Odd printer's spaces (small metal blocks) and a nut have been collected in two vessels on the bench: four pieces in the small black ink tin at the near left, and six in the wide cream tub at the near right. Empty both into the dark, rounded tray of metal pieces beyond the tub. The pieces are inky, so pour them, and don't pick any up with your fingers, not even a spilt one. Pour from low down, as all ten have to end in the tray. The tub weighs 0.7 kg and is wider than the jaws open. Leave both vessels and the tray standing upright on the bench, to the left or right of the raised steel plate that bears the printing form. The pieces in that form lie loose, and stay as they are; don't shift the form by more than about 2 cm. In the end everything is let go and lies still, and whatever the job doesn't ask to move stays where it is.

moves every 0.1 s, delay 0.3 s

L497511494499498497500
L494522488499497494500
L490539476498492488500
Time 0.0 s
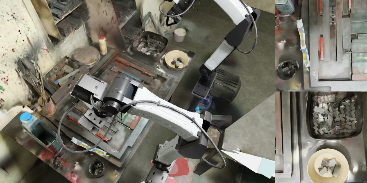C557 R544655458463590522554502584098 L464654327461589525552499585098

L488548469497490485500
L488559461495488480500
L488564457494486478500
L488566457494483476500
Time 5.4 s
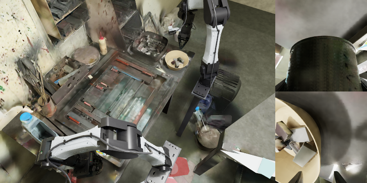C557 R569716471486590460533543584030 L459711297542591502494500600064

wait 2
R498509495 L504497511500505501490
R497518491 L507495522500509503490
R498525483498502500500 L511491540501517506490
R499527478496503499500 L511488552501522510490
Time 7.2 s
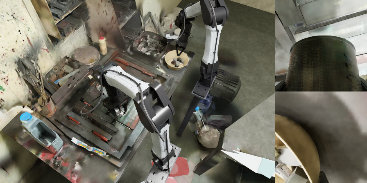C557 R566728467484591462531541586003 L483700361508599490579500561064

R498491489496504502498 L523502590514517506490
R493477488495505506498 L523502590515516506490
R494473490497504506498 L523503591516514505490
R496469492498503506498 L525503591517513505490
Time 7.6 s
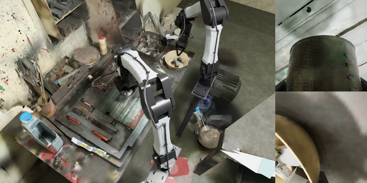C557 R566728467484591462532541585003 L492699388499600503592500540064

R495475496499503506498 L525504590519511505490
R495482498499502506498 L525504591520511505490
R494485499500502506498 L526505590521510504490
R494484499500502506498 L525506590522509504490
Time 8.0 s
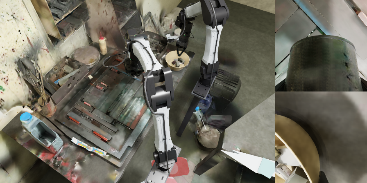C557 R567725464484590459533544584003 L502699420494597525597499523064

R494484499500502506498 L526507588525508504490
R494484499500502506498 L526508586527507503490
R494484499500502506498 L526509582528507503490
R494485499500502505498 L525509580530506503490
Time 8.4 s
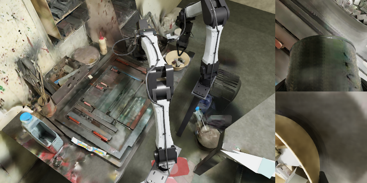C557 R567725464484590459533544584003 L509699445494588547599499515064

R494485500500501505498 L522511573530505503490
R495488503501501505498 L520513566530504502490
R496493504501501503498 L516515555529503502490
R497496506 L513516548528503502490
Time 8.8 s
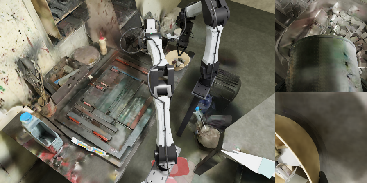C557 R566723463483589457533546583003 L517701472495566575600499508064

R498497504 L510524535526502501490
R499498502 L509532528524502501490
L508531517521502501490
L508530510520502501490
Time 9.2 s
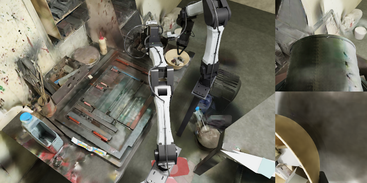C557 R565722464480589458532546583003 L520703491496530595600499505064

L503513506516501501490
L498503503511500501490
L498502502507500501490
L499504501505500501490
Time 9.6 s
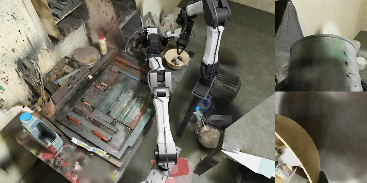C557 R565721464480589458532546583003 L521706494496509599600499504064

L500509501
L500511501
L500511501
L500512501
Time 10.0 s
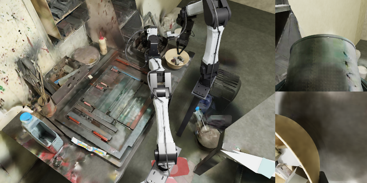C557 R565721464480589458532546583003 L521704494496504600600499504064

L501512501
L501510501
L500502501
L500494501
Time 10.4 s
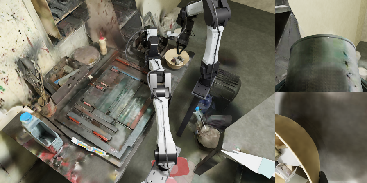C557 R565721464480589458532546583003 L521706495496504600600499504064

L500492501
L500495500
hold
hold
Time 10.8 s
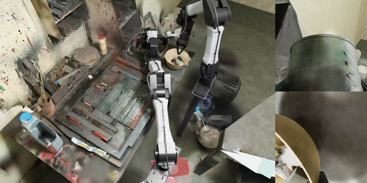C557 R565721464480589458532546583003 L521707495496503600600500504064

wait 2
L499478498497500499490
L499456496495500499490
L493443481489499499490
L487422468489497499490
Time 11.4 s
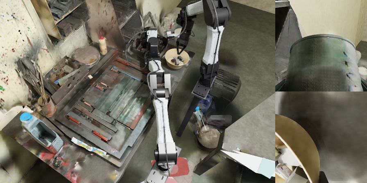C557 R565721464480589458532546583003 L521708495496504600600500504064

R501493501500499497498 L481421446485496499490
R501485501499498494498 L474433430482495498490
R495473508501497495498 L469458418478494498490
R488466514504496496498 L469477414477493497490
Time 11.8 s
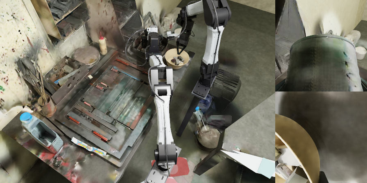C557 R565720464481588457533547582003 L519697482495531595600500505064

R475466525507494497498 L472491412477493497490
R466470533508492496498 L474494412478493497490
R458476541511490495498 L474492412480492496490
R455486545512489493498 L474491413482491496490
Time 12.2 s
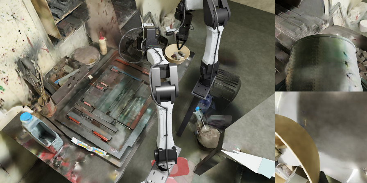C557 R562709468486590459532544584003 L511692457490556583599500512064

R455492547517487491498 L473492413483490496490
R456493549521486490498 L474495413482489496490
R457492551528485491498 L474499412482488495490
R458492553533485492498 L474500413483487494490
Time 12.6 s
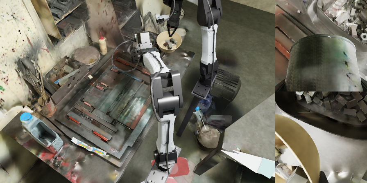C557 R544696484493597476519525595003 L502693424486578561597500522064

R466486548537486492498 L474502412483485493490
R473479544540487492498 L475503412484484493490
R481477536541489492498 L476504413484482492490
R487472532543490493498 L477505413484480491490
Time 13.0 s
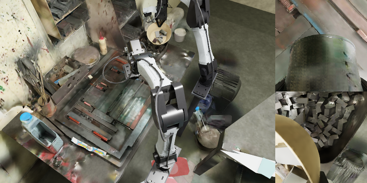C557 R530691495497600503506497600003 L493693398485589542594500535064

R496467522543493494498 L477506414485478490490
R502463516543495495498 L479507415485476490490
R507463512542498495498 L480509416486473488490
R510464509540501496498 L481510418486471486490
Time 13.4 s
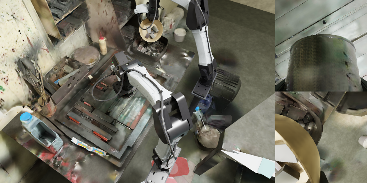C557 R519688504492590543493457590003 L483695366488598518581500558064

R514467506538503497498 L479509419488469485490
R516467503538505498498 L478509423490468485490
R519470499537507499498 L477512425491467483490
R520471495535508499498 L477512427492467482490
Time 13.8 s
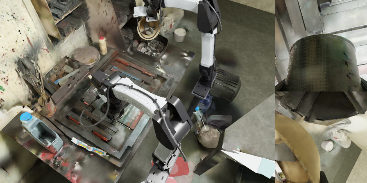C557 R517684503485573566491432573003 L475696342496600503561500580064

R523476491533509499498 L478515430494468480490
R524480488532509500498 L479518432495469479490
R525482487531510501498 L483526441497474478490
R526483486528511501498 L487531449499478478490
